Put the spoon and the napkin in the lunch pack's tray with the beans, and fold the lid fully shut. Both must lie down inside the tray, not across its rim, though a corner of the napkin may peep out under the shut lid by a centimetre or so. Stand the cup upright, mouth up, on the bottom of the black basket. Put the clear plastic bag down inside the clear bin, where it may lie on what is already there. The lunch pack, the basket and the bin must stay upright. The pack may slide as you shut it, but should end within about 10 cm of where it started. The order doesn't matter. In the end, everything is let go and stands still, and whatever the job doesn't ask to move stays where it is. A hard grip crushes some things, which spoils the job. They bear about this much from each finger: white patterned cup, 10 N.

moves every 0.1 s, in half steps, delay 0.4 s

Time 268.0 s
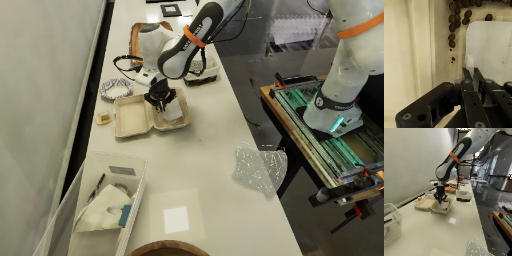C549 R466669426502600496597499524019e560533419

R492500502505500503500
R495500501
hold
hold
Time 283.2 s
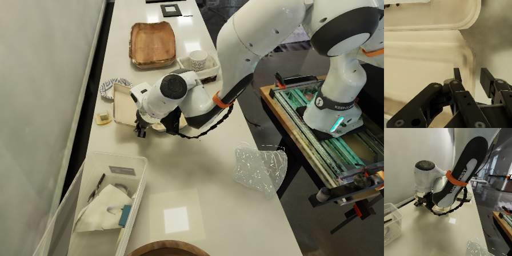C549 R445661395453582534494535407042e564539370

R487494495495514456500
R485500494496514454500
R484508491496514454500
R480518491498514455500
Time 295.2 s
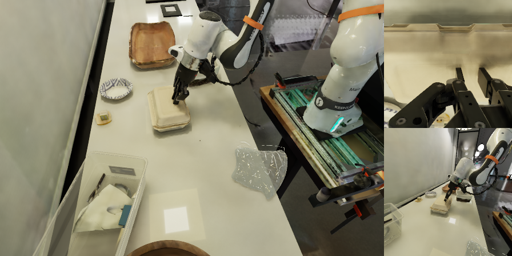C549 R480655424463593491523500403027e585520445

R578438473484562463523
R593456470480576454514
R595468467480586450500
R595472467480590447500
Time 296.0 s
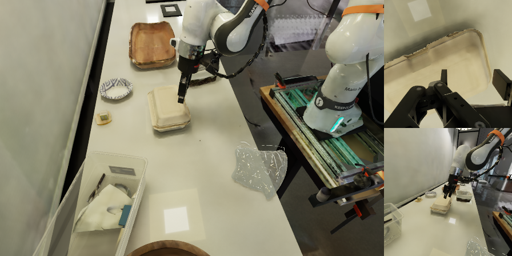C549 R490643414484597484480481404063e594512440

R583482476483594444500
R583488476485594441500
R583494476488592436500
R582500478494588430500
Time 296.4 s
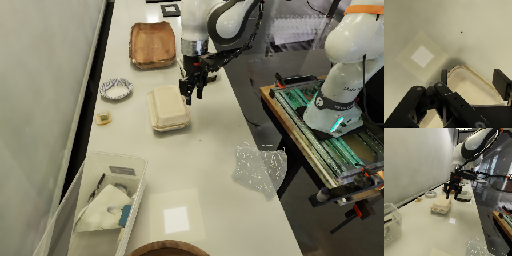C549 R503640405503595469430480431063e597509435

R580504477497586425500
R578508476498584423500
R576512472497582420500
R573516468495582419500
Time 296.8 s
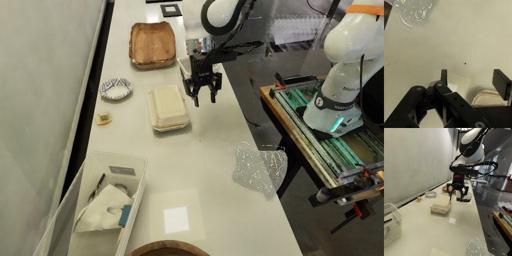C549 R513638398515587453405500469063e598507434

R573518465494582418500e488508509
R573520465492582417500e490508510
R573522465492582417500
R573522465495580416500
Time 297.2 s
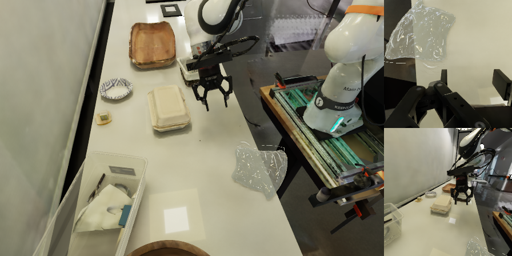C549 R523638392525576441407536506063e597508434

R575520465493580415500
R571520469494572421500
R569518472494566425500
R556514483499552442500
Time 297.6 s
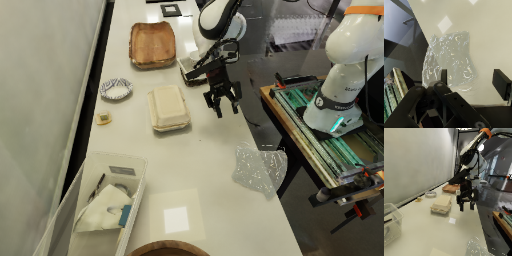C549 R531640386526562426431565531063e596510436

R543514493501540454500e510490490
R530512503503524470500
R524512511507514479500
R518510513508508486500
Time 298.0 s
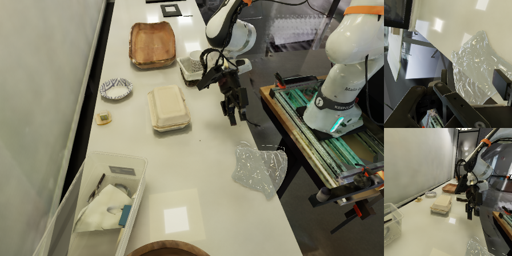C549 R539641379518548414472586543063e596511438

R516508512509506489500
R516508512509504489500
R518510513509504489500
R516508512509502492500
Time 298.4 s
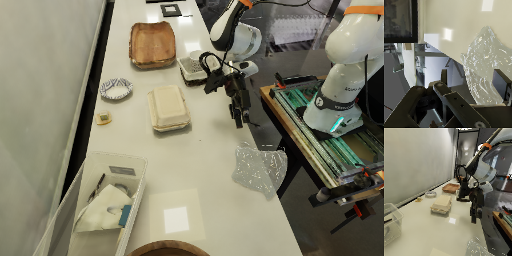C549 R542642378513544411487590542063e596511439

R513508510507500495500
R508506509506500497500
R505504507
R502504504
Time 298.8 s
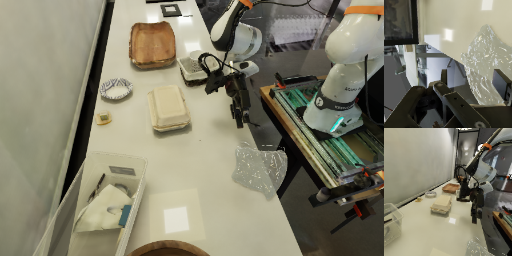C549 R543642378513544411491590543063e596510439

hold
hold
hold
hold
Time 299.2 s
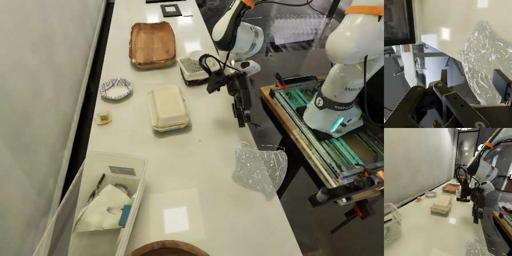C549 R544643379514546412493589546063e597509437

R501504487
R502508476
R508520442
R508528413
R509538376
R510544354495504501500
R511550352494504503500e420558523
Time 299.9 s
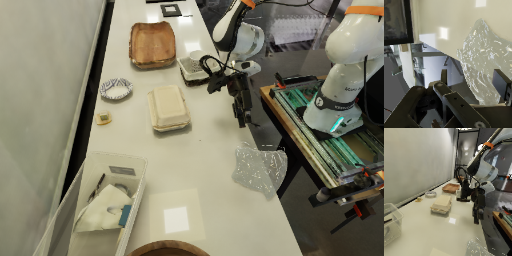C549 R545644378514547413493588547063e596509436

R510556356494504503500e409574526
R506554397492504502500
R498554435492504502500
R487548470491506504500
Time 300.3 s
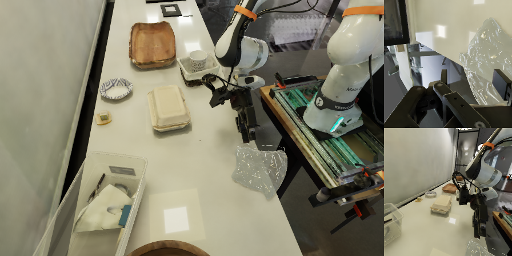C549 R548651360515549414493587549063e589514437

R477544487489508503500
R477534492489508503500
R480526491491506504500
R484516488494504503500
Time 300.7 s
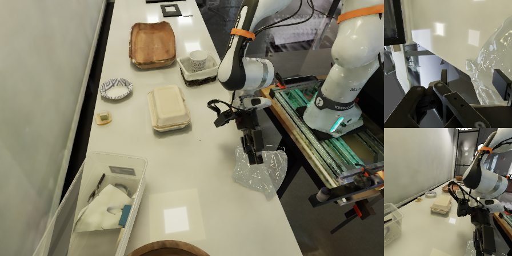C549 R551658348517550415493586550063e580520439

R486510488495502504500
R492508491
R497508494
R510508494
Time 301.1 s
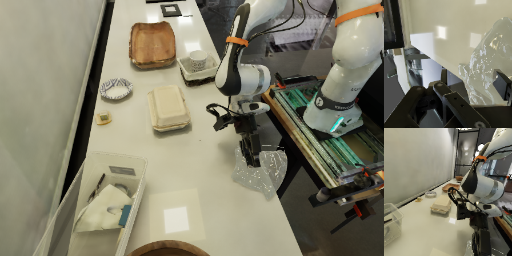C549 R550662348515548413494588547063e576526443

R523508497
R539508499
R554508503
R559508506
R558508508e510494506
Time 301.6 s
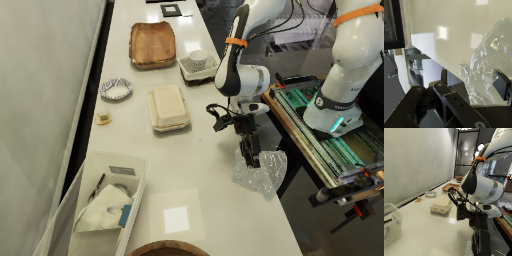C549 R550662348515548413493588547062e576527444

R546506508e508494502
R534506508
R523506508
R514506508
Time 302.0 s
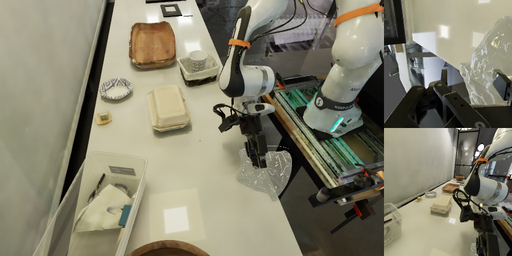C549 R557662348515546413493589546062e577527444

R508494507
R505480507
R507456520501504503512
R510432531501504503512
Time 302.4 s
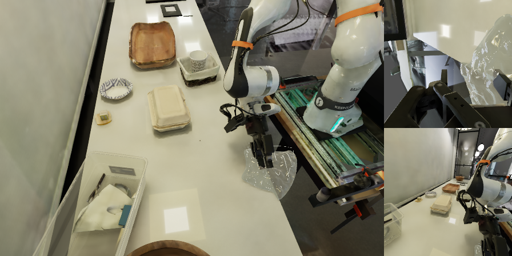C549 R561663348515546412494589545062e578526445

R517442563499504502509e582408441
R525464590e574420448
R533486611
R538496616
